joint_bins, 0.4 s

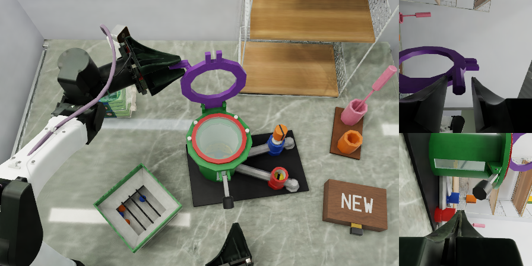R joints 99 106 18 65 78 -70, 134 -52 95, 94 34 -7, 6 5 100, 0. L joints -10 99 66 37 53 -102, 417 82 319, 47 -88 4, 11 11 99, 32. Camera 6 -4 869, 43 5 -90, 5 -100 -3

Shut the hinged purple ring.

128 128 128 128 128 128 0 128 129 129 129 130 128 41
